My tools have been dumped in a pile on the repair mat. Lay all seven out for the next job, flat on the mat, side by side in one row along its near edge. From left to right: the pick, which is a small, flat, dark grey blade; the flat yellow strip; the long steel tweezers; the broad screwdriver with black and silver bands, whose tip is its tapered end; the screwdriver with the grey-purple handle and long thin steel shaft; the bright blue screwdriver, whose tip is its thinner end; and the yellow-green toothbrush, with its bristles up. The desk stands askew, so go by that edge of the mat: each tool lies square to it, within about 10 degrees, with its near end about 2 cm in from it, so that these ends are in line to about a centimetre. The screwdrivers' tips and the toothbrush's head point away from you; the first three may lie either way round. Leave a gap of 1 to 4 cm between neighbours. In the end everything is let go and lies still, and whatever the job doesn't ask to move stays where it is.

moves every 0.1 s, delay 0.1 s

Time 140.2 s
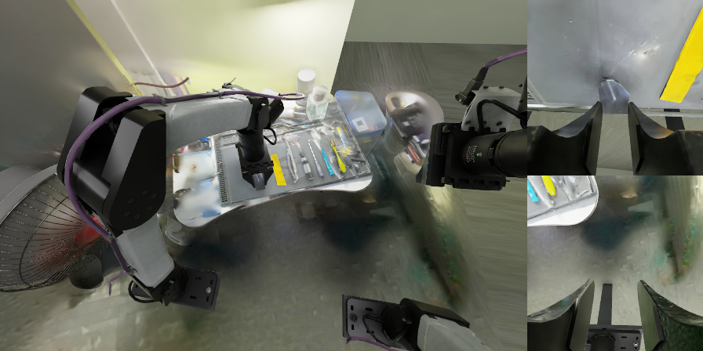C564 R573596295506587548599501485045 L484639317497600493598504520027

L508492501503499499490
L508492501
L507492501
L507492501
L507492501
L507492501
L507492501
L507492501
L505493502
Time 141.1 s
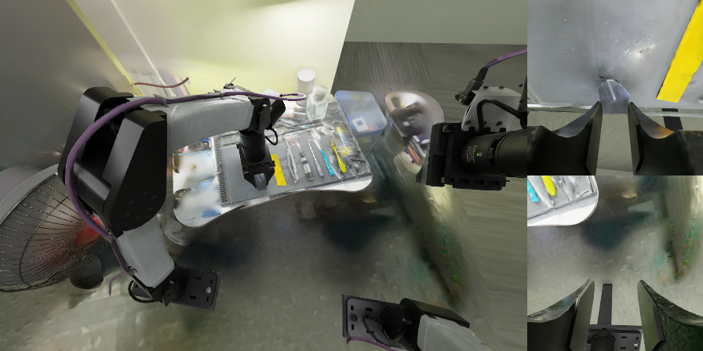C564 R573596295506587548599501485045 L485639317498600494598504521027

L503493503
L502493503
L502493503
L502493503
L502493503
L501494502
L500495501
